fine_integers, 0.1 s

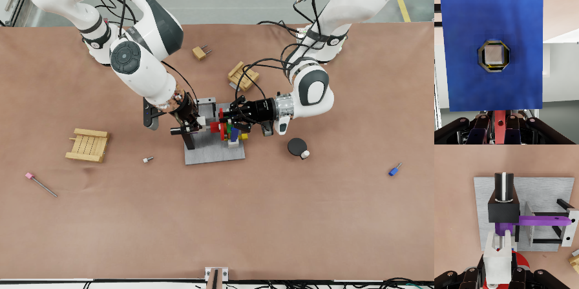R 491 -49 234, -4 30 -95, -99 -13 0, 33. L 477 34 240, 14 -99 -8, 99 14 2, 17. Camera 827 30 932, -34 -2 -94, 0 100 -2
49058,-4918,23369,-21906,19294,3428,3292,47677,3449,24007,11736,13147,-10548,1680

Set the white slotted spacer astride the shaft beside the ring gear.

48503,-3696,24039,-21718,19176,3931,29,47668,3444,24013,11749,13143,-10560,0
